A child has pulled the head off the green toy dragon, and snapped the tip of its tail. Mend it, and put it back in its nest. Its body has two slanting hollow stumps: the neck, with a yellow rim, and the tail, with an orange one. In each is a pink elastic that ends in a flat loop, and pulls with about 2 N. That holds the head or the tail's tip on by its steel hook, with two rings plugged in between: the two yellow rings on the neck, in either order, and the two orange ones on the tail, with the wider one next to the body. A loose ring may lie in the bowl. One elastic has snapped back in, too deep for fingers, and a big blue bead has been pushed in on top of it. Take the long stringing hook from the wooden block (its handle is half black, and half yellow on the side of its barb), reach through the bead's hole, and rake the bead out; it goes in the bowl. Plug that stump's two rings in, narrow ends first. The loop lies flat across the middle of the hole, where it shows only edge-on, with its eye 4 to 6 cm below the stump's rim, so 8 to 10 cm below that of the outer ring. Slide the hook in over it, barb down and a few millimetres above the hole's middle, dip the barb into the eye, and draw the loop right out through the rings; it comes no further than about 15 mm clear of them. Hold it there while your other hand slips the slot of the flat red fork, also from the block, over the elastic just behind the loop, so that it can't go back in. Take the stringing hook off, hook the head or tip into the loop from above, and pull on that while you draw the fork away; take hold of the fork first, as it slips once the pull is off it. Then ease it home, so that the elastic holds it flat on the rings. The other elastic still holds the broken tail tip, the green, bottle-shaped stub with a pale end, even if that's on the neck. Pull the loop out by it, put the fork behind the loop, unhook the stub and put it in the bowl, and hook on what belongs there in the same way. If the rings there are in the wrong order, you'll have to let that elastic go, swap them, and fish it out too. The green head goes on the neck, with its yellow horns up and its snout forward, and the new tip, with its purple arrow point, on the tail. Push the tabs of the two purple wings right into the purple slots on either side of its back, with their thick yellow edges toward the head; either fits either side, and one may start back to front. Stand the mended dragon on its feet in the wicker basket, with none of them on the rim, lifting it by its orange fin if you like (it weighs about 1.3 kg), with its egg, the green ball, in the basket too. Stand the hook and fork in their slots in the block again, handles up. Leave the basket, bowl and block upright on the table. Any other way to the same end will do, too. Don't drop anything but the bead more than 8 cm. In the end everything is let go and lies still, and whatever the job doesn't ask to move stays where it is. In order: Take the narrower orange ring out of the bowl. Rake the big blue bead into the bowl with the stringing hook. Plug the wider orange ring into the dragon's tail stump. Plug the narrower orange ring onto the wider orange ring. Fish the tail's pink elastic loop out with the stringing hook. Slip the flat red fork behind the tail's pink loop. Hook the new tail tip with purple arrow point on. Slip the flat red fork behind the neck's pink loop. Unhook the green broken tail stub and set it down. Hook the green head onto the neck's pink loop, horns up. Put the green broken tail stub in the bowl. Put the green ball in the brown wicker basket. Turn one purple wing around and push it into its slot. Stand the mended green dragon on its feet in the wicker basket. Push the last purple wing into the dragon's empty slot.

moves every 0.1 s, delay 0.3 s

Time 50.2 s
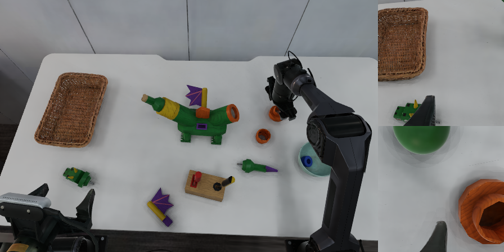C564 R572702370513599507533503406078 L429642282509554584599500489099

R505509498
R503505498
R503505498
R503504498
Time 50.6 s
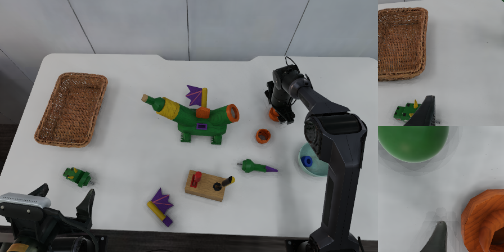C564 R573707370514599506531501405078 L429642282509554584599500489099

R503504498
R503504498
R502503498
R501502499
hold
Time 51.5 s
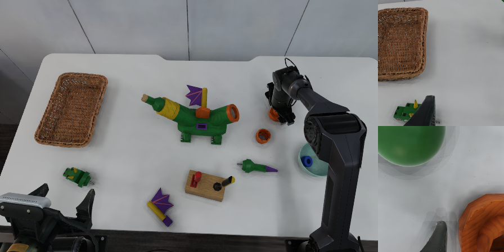C564 R574709369515599505532500405078 L429642282509554584599500489099

R500500500500500500460
R500500500500500500460
R500500500500500500460
R496482499501499501490 L504511512491495489480
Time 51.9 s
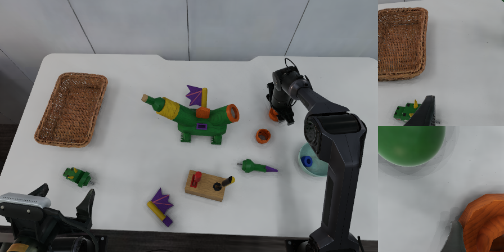C564 R574709369515599505532500405058 L429642282509554584599500489099

R492465498501498502490 L509522523483491478480
R473448495503492508490 L512531528477486470490
R455438492505486514490 L513533528476483468500
R440436487507480518490 L513533524475481468500
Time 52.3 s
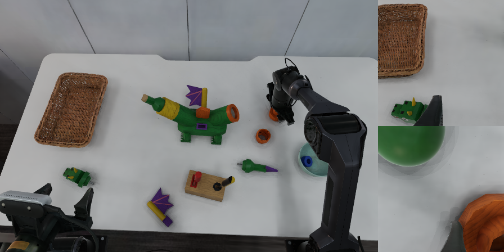C564 R574707369515599506532501405058 L430644284510557581599495491085

R434438483508478520490 L512533521475480469500
R434441478509477519490 L512532517475479470500
R435441477509476519490 L512531514475478471500
R435442474511475519490 L512529511475476472500
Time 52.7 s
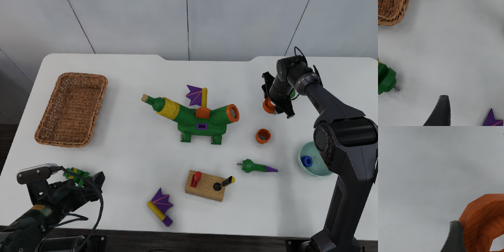C564 R562689367499599513543512411058 L434655292519574564592463515080

R434442473512475520490 L512528509475476473500
R434444469513474520490 L512527508474475474500
R434445467514474520490 L513526508474475474500
R434446464515473520490 L514524507473474475500
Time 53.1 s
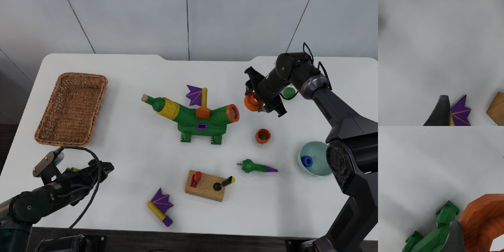C564 R542671359475595518560530426058 L437665297531583547569447549080

R435447462515473520490 L514522507473474475500
R434451460516472521490 L514520507472473476500
R433453458516472522490 L514517508472473477500
R430462457516472522490 L514515510472473477500
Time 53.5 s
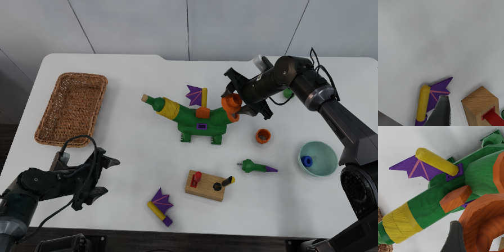C564 R522655348450585519569552450058 L441673299543585531536452580080

R428468457515472522490 L513513512472473477500
R427484460513474521490 L514511513472474476500
R427497462511476520490 L515510514472474476500
R431521469507480515490 L518511512479480481500
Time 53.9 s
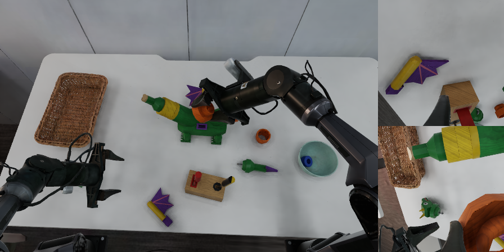C564 R500644334428568511566573480058 L445681302556581519500477597080

R436537473504484511490 L520513509485486486500
R445550478501488507490 L515508505492493492500
R452557481500491504490 L509504502497497496500
R460562482499493500490 L505501500
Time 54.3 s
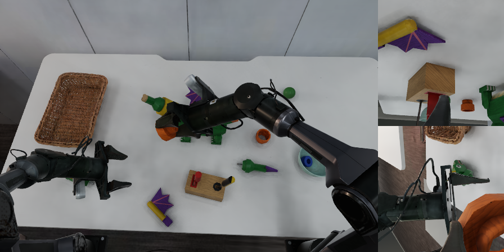C564 R478646321415553496553585504058 L448686307568572515471507596080

R466564481499495498490 L504500499
R473566480499496497490 L504501498
R477567479499496496490 L504501497
R485543486499497498490 L503500497
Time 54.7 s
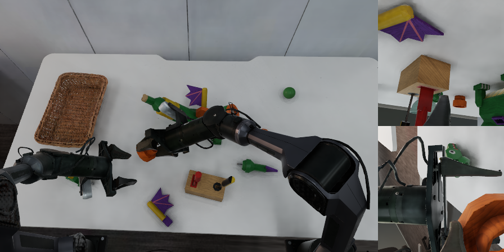C564 R462672314416553486552585507058 L450687308570570516467512594080

R491518493 L502500498
R494497499 L502500498
R494491501502500503490 L502500498
R494491501502500503490 L501499499
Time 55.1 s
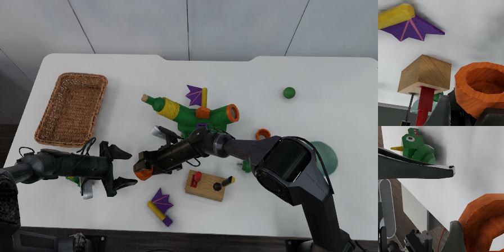C564 R458690309420557481557582507058 L451687308570569516467512594080

R494491501502499503490
R495491500
R496493499
R498495498
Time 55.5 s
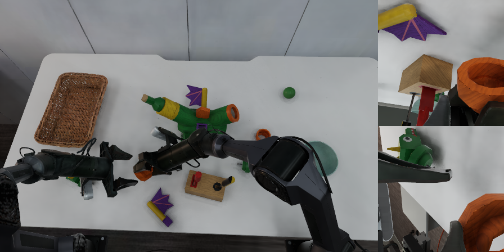C564 R458691309420557482557582507058 L451687308571569515467513594080

R499496498
R499497499
R499498499
R500498499
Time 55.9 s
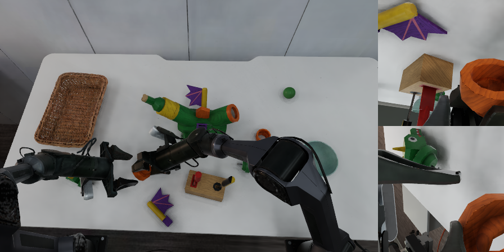C564 R457690309419556482556583508058 L451687308571569515468513594080

hold
hold
hold
hold
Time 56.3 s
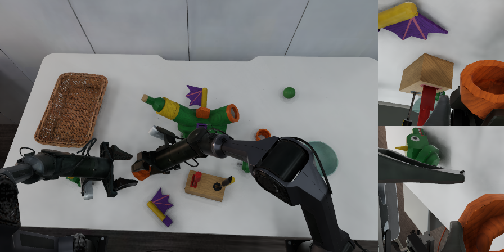C564 R457689309419556482555583509058 L451687307571569515468513594080

hold
L505507501
L511514502499500501500
L514518503
L514520504
L510516503
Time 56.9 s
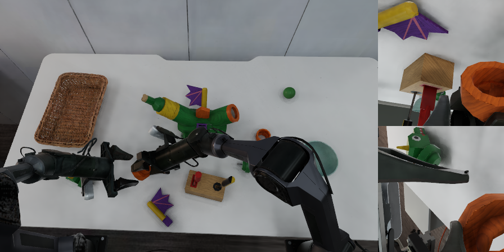C564 R456689309419556482555583509058 L452688308571568514468514594080

L506512502
L502508500
L500506499
L500504499
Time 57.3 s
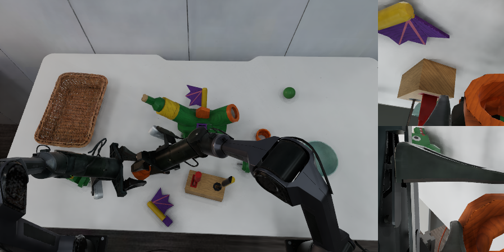C564 R456689309419556482555583509058 L457693309571569514469514594080

L500504499
L499504499
L499504499
L499503499
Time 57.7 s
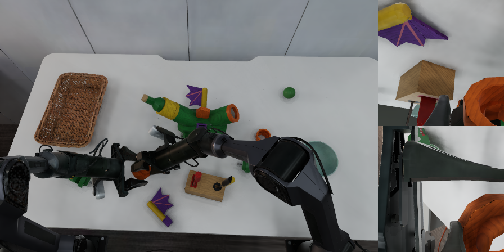C564 R456689309419556482555583509058 L457693309571569514468514594080

hold
hold
L500500499499500500460
L500500500499500500460
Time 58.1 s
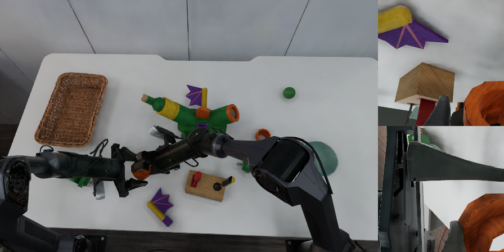C564 R456689309419556482555583509058 L457694309571569514467514594080

L500500500500500500460
L500500500500500500460
L500500500500500500460
L500500500500500500460
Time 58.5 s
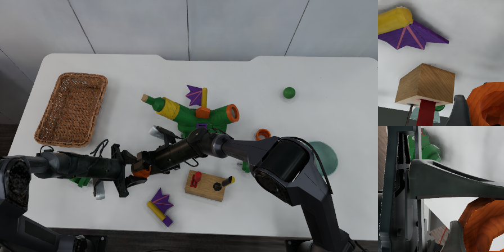C564 R457689309419556482555583509058 L457694309570570514467514594058

R500500500500500500518
R500501500500500500518
R500501500499500500514
hold
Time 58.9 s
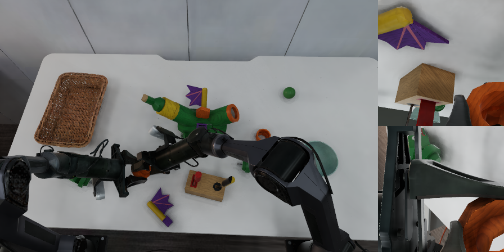C564 R457689309419556482555583509059 L457694309570570514467514594058

hold
hold
hold
hold
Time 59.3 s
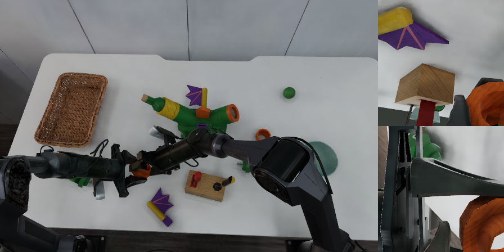C564 R456689308419555481555583509074 L457694309570570514467514594058

R513492504
R526484507
R542475510502501498500
R552470513504501496500
R563468513507501493500 L506494509510512503490
R571469513509501491500 L512488519520523506490
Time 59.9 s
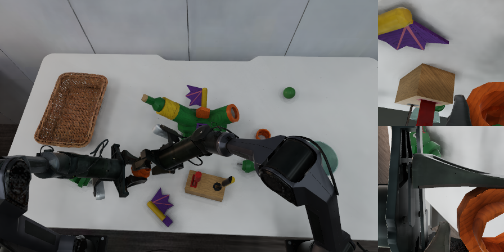C564 R461686309419556481555583508074 L457694309570570514467514594058

R576471513511502489500 L517482526528532507490
R579474512512503487500 L519479528531535508490
R581477511513505485500 L522476526531535508490
R582479510514507484500 L524475525531535508490
